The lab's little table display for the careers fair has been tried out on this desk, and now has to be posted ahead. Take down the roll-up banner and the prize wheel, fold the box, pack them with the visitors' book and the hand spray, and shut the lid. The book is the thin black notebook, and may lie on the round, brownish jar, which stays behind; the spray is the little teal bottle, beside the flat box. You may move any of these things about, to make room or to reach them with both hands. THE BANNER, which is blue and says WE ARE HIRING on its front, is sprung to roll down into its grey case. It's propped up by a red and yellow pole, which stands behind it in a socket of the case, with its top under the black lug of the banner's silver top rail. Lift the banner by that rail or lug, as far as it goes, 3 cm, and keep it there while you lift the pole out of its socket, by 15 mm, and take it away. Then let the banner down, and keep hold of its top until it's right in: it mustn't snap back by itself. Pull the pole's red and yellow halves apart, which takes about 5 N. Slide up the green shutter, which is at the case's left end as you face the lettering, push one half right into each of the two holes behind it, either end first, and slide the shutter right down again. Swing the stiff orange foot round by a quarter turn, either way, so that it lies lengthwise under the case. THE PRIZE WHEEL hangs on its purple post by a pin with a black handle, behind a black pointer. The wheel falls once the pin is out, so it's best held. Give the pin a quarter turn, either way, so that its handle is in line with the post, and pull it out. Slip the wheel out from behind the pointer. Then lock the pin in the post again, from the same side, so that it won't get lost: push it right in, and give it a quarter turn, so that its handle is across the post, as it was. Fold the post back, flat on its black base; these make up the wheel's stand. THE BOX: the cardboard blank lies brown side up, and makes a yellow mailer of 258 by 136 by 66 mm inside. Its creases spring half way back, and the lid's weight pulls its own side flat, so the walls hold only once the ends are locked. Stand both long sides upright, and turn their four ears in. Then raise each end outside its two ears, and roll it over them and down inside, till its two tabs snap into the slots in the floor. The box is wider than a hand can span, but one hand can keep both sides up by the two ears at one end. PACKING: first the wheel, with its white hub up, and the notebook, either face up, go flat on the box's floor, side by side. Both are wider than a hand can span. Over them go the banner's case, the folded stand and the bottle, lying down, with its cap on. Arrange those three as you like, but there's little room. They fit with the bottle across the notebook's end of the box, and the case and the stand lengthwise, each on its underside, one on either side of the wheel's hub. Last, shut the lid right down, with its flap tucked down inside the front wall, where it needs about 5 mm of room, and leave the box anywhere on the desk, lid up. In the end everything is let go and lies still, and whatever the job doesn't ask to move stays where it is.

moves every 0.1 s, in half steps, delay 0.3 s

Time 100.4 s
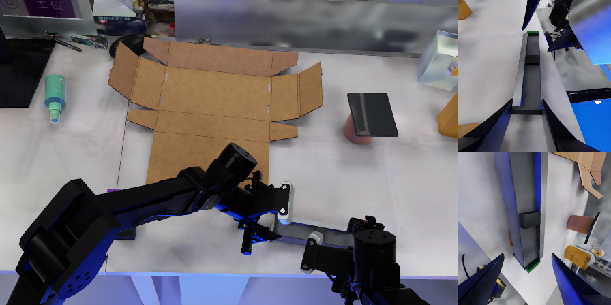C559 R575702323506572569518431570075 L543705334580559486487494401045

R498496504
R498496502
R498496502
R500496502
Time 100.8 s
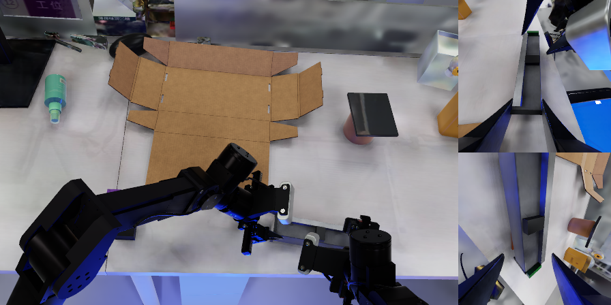C559 R574703324506573569515432571075 L543705334580559486487494401045

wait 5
R502506502
R502510506502502498500
R502514508
R504516508
R502512508
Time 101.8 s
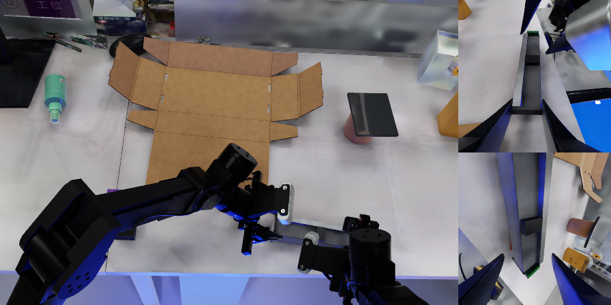C559 R574703325506572569515431571075 L543705334580559486487494401045

R502508506
R500508504
R500508504
R500506506
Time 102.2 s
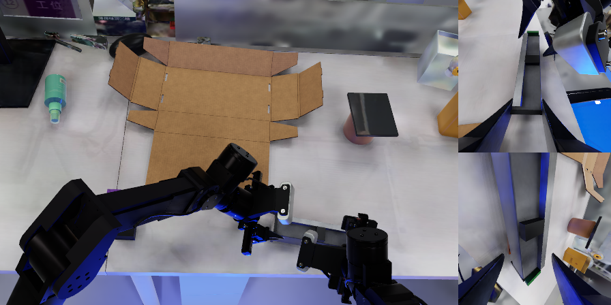C559 R574705326507572569515430570075 L543705334580559486487494401045

R500504508
R499502510
R499500512
R499502510
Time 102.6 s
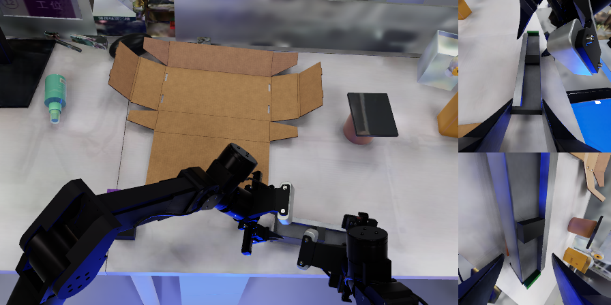C559 R575706327508572569515430570075 L543705334580559486487494401045

R499500512
R499498510
R496496508
R494490498
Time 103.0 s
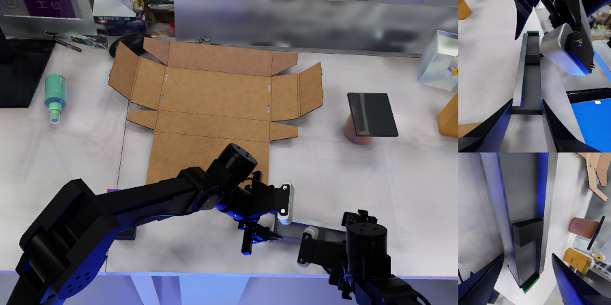C559 R576707328508572569515431571075 L543705334580559486487494401045

R493486488
R493484478
R493488474
R497498478
